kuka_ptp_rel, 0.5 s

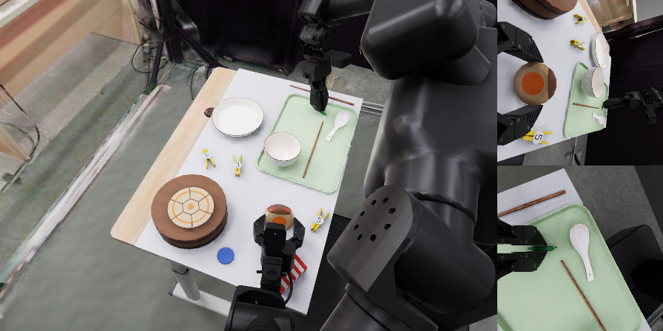R joints -19 -71 44 -59 39 -75 50, 206 -480 24, -29 18 -94, 51 86 1, 9. L joints -36 58 -103 -107 30 -13 2, 203 -1 40, 22 -85 -49, -97 -25 0, 77. Camera 128 427 909, 21 -54 -82, -93 -36 0

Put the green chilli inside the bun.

R: PTP_REL {A1 9.74, A2 -15.69, A3 2.72, A4 -35.80, A5 -25.09, A6 33.25, A7 6.89}
R: GRIP(3.4)
L: GRIP(70.7)
